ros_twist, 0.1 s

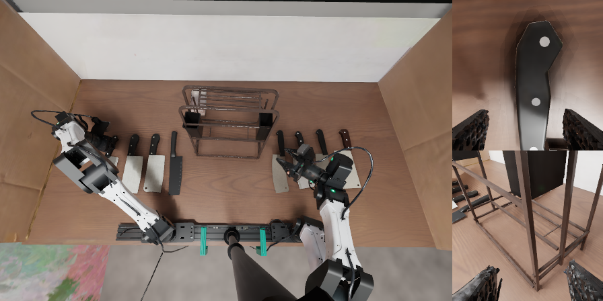R 261 -180 196, 64 73 -26, 75 -66 -2, 45. L 363 565 30, 18 -2 -98, -15 -99 0, 56. Camera -8 39 895, 38 -1 -93, 0 -100 1

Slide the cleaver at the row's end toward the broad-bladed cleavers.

right_twist: {linear: {x: 0.000, y: 0.000, z: 0.000}, angular: {x: 0.00, y: 0.00, z: 0.00}}
right_gripper: {position: 0.046}
left_twist: {linear: {x: 0.002, y: 0.000, z: 0.004}, angular: {x: 0.00, y: 0.00, z: 0.00}}
left_gripper: {position: 0.056}
